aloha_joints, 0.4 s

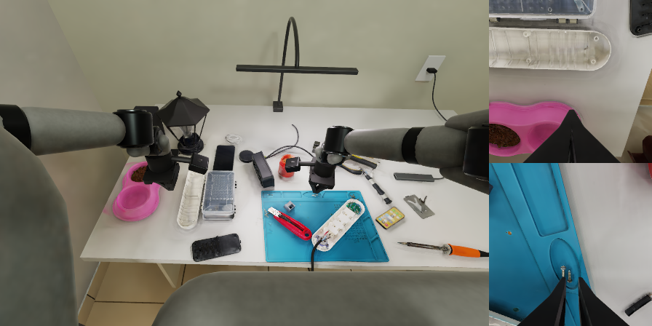R joints -54 24 -77 -64 11 40 -44, 525 -173 30, 1 0 -100, 97 -25 0, 11. L joints -64 58 -81 -101 4 33 -53, 451 249 134, 0 0 -100, -100 -1 0, 0. Torso joints 680. Base. Camera 61 60 639, 69 -1 -73, 0 -100 1
[-1.112, 1.007, -1.420, -1.761, 0.062, 0.573, -0.924, 0.00, -0.945, 0.420, -1.345, -1.111, 0.198, 0.694, -0.776, 0.12, 0.680, 0.000, 0.000, 0.000]

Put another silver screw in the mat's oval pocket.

[-1.112, 1.007, -1.420, -1.761, 0.062, 0.573, -0.924, 0.00, -0.987, 0.451, -1.356, -1.166, 0.224, 0.722, -0.789, 0.11, 0.680, 0.000, 0.000, 0.000]
